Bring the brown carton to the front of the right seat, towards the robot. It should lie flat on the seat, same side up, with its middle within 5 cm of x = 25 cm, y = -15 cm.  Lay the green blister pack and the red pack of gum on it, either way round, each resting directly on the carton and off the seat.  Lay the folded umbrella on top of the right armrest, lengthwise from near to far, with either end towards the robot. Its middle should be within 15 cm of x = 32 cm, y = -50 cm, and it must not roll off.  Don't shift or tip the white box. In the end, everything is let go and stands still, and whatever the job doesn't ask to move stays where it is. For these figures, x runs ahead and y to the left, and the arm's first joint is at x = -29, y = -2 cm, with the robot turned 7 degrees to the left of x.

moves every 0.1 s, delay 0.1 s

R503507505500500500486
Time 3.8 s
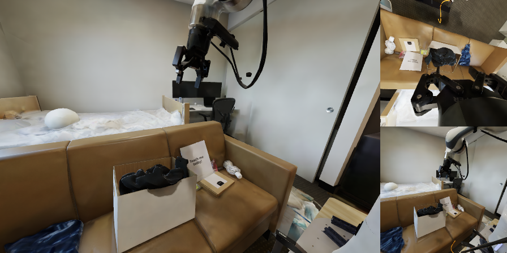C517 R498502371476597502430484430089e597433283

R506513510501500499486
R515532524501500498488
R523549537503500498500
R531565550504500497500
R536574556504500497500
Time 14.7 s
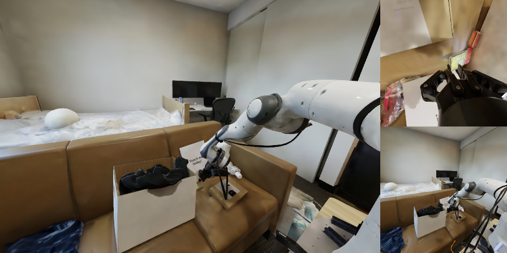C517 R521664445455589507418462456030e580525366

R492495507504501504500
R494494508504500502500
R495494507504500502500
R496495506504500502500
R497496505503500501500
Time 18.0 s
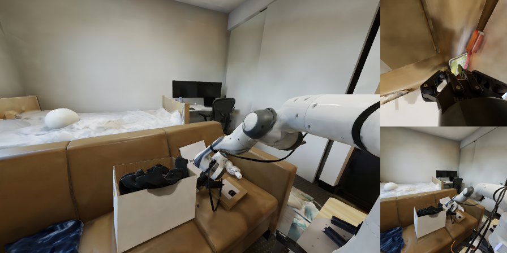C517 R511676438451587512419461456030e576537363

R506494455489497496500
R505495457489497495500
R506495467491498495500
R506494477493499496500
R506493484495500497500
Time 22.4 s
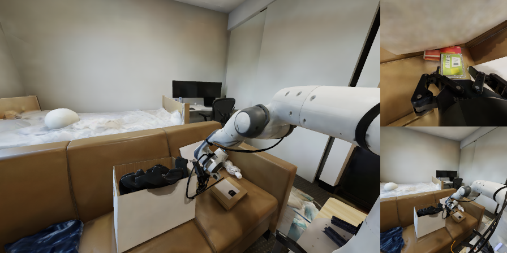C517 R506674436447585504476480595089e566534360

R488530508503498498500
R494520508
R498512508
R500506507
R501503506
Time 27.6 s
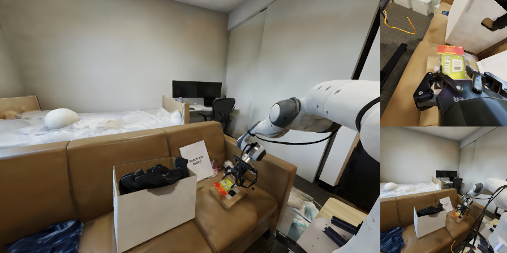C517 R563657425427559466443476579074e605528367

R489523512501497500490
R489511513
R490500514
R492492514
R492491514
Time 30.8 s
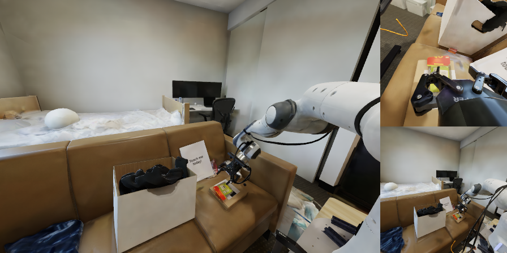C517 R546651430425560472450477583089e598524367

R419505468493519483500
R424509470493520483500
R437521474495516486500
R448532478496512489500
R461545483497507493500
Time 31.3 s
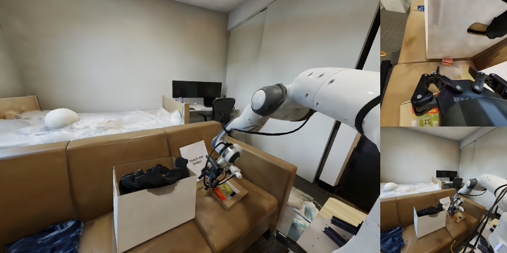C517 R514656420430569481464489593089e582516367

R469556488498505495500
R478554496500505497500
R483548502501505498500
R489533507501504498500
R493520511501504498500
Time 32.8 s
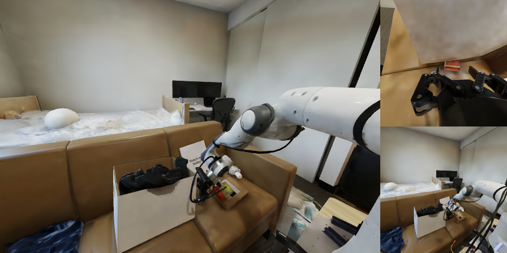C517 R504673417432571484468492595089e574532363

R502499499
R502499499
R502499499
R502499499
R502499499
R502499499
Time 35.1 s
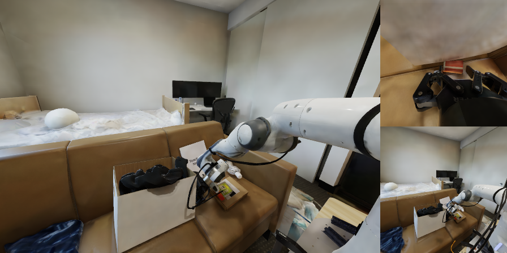C517 R500682417434573484470494595067e570543359

R493510495502497503460
R493510495502497503460
R493510495502497503460
R493510495502497503460
R493510494502497503460
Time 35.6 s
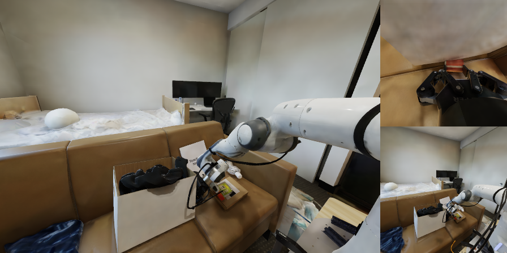C517 R500682417434573484470494595054e570542359

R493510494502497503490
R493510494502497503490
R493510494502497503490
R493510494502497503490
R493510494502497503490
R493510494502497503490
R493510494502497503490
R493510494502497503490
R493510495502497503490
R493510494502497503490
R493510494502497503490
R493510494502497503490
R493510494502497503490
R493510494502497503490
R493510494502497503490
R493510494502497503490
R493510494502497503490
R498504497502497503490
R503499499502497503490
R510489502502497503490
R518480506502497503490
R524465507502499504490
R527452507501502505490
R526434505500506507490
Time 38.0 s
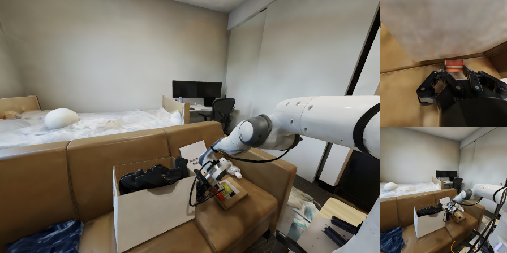C517 R504679420433573485470492595054e573538361

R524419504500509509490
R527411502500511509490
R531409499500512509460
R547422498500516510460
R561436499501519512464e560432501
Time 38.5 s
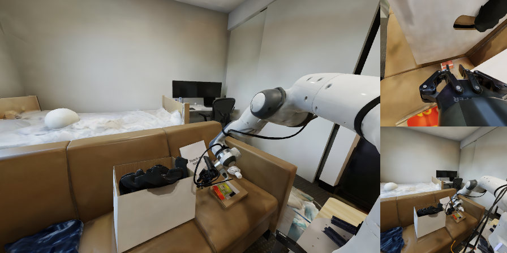C517 R514655429425566495485490598034e584518367

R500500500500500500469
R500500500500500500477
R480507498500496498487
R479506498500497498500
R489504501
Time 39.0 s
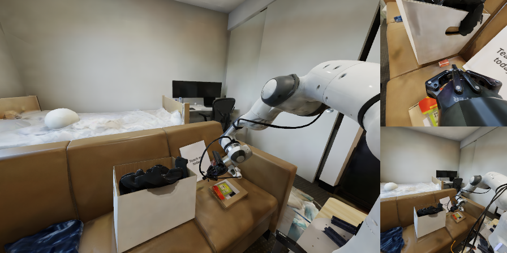C517 R522647429422563501493490599000e592508368

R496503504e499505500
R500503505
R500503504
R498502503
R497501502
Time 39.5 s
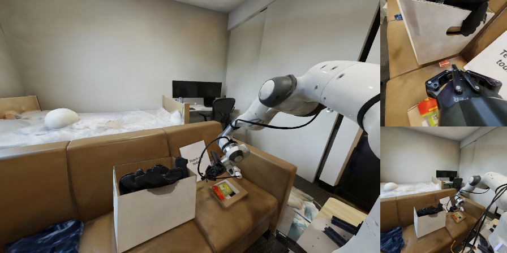C517 R522648430423564501492490599000e590508368

R497500501
R498499501
hold
hold
hold
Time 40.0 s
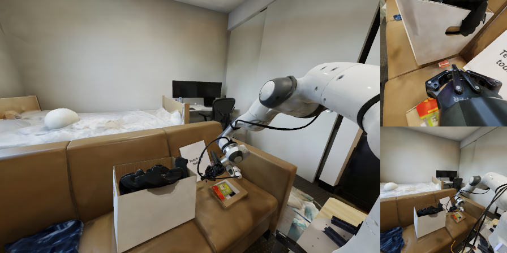C517 R521648430423564501493489599000e591509368

hold
hold
hold
R495507498501497498540
R490514496502495496540
R483525495504491493540
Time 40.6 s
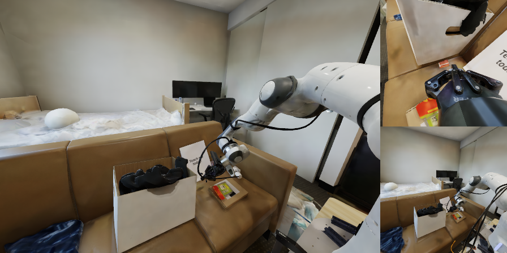C517 R521648430423564500492489599008e590510368

R476534494505488491540
R472540494506485489540
R473543495506485488540
R474544497506485487540
R475544498506485487540
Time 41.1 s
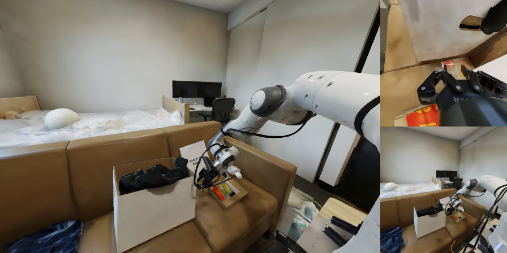C517 R512659426430571493475485596054e581518367

R479540500506486488530
R482535501506488490521
R489524504504492493512
R495515505503496496500
R500508506502498498500
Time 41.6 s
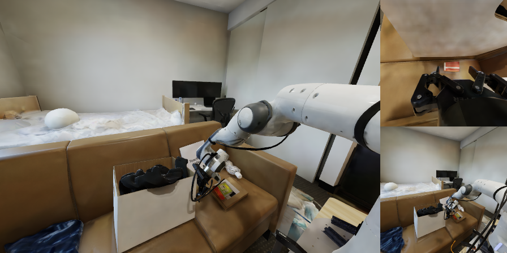C517 R504671424440579488459484590089e570529363

R502504505
R503502504
R502501502
hold
hold
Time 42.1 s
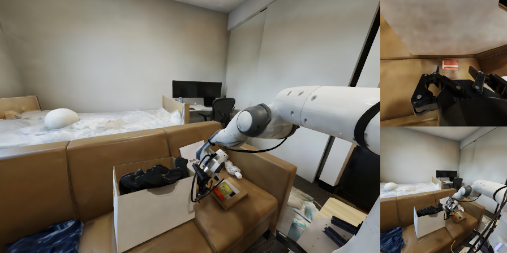C517 R505672426441580489459482589089e569531362

R498500497
R498500498
hold
hold
hold
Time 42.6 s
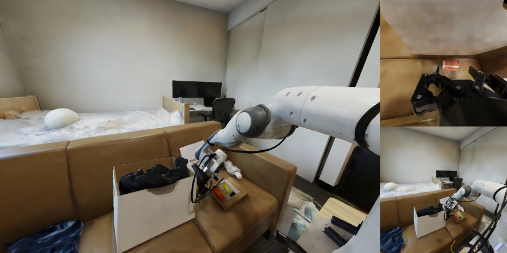C517 R504672426442581488457483589089e568531362

hold
hold
hold
R499506498498501500500
R498512497497501500500
R495521495497501500500
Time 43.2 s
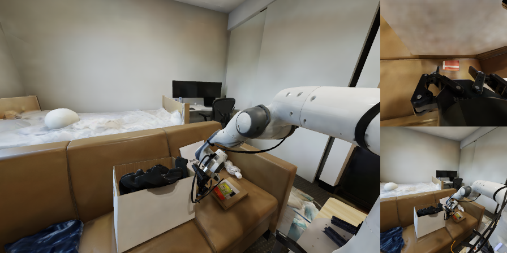C517 R504673425442580487458484590089e568533361

R491529494497501500500
R488530495
R487528497
R490519501
R494511503
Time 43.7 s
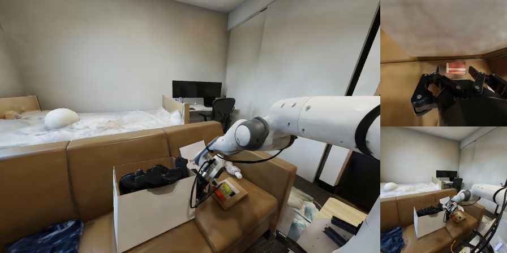C517 R501681422441579485460487591089e567542358

R497505505
R500502505
R501501503
R502501502
hold
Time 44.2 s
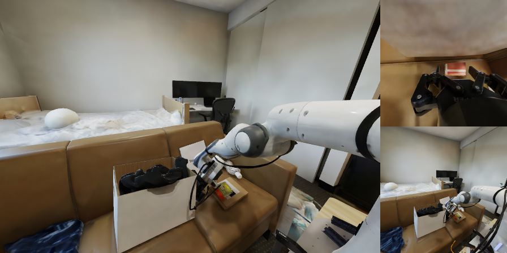C517 R500682424441579485459487590089e567546356

hold
hold
hold
hold
hold
R500500500500500500460
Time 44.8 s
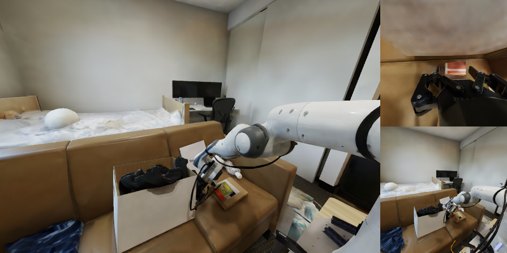C517 R500683424441580485459487590089e567546356

R500500500500500500460
R500500500500500500460
R500500500500500500460
R500500500500500500460
R500500500500500500460
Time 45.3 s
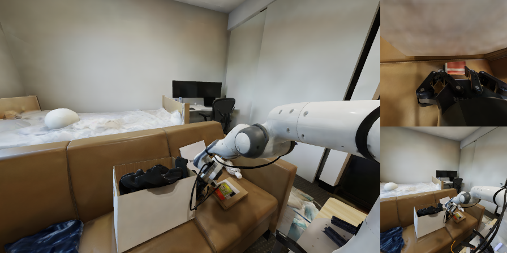C517 R500683423441580485459487590058e567546356

R500500500500500500460
R500500500500500500460
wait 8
R503492501
R506485503
R511472505
R516460506
R524441508
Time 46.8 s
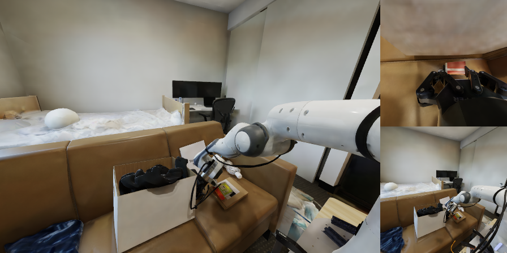C517 R501680426442580485459487590058e568541358

R530426508
R537414506
R541407502
R554413498499497502490
R565422495499494503490
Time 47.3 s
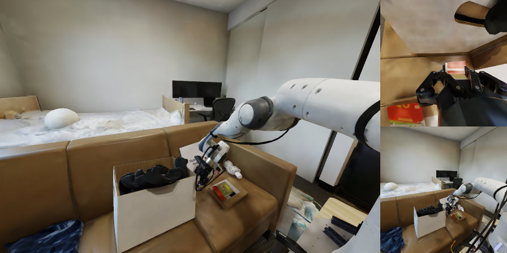C517 R511658435442580487460486591058e572522364

R579447494500491505490
R587468494501489507490
R590486494502487508490
R588496497503487509490
R584500501504487509490
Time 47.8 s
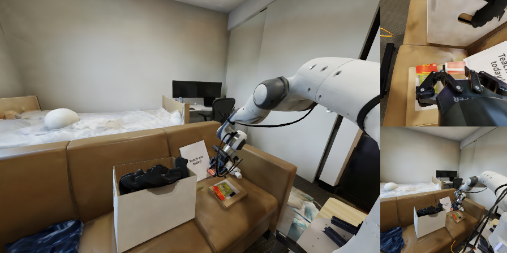C517 R545644437440577481452484586058e588508367

R581502507504487510490
R572510511505487510490
R565517513505487510490
R543533511505490508490
R524546509505493506490
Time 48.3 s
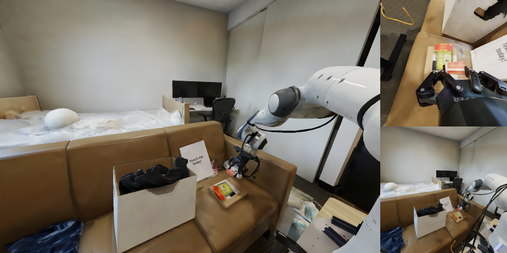C517 R576646438436572474443478579058e603518368

R506551506504496504490
R496550505504497503490
R494539506504497503490
R495528508504498502490
R496515509503499502490
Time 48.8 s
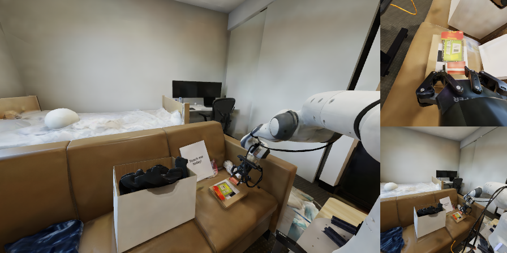C517 R578663437436572472440476577058e606537364

R497506510503500502490
R497500509502500502490
R498497507
R498497506
R498497505
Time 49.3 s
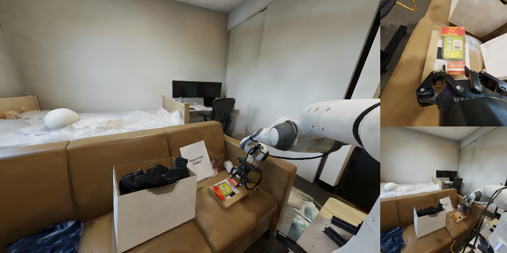C517 R578665439436572473440475576058e606545362

R499498503
R499499502
hold
hold
hold
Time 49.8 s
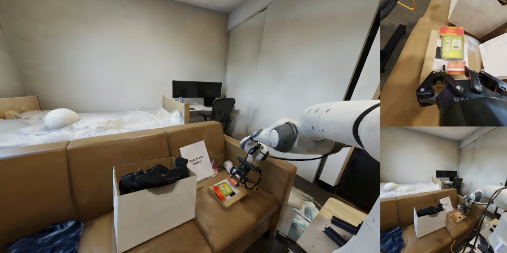C517 R578665440435571473440474576058e606546361

hold
hold
hold
hold
R500499499500500500523
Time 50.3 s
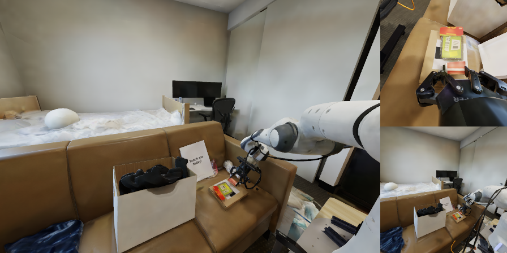C517 R577665440435571474441474576058e606546361

R500499499500500500523
R500499499500500500523
R500499499500500500515
R500491500500500500506
R501483501
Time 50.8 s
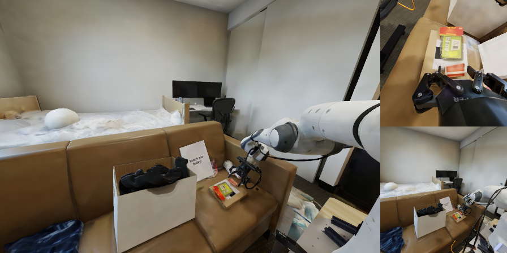C517 R577665440435571474441474576080e607544362

R505469507502499499490
R510458513503497498490
R516463518512490491492
R521473519521483484500
R526487519527477478500
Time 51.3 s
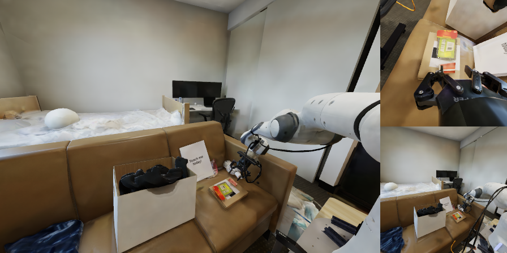C517 R580655446438574476437470572070e606536365

R528495518529474474500
R531500518529473473500
R535501519530473472500
R537501520530473473500
R539501522530473473500
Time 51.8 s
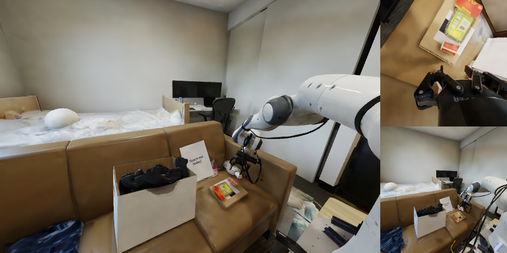C517 R589656459471596498410473533070e597520368

R538499522529474473500
R537498523529474474500
R530497518523479479500
R524496513517484483500
R516496508510490489500
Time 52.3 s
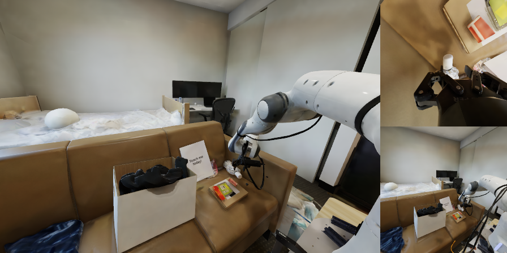C517 R599657467495597525400494501070e592517368

R511496505506494493500
R507497503504496496500
R506498503503498497500
R505498502503498497500
R505498502502498497500
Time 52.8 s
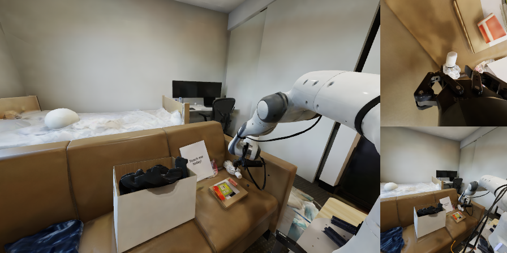C517 R601656468497596528400498496070e591517368

R504499501
R503499501
R502499501
R502499500
hold
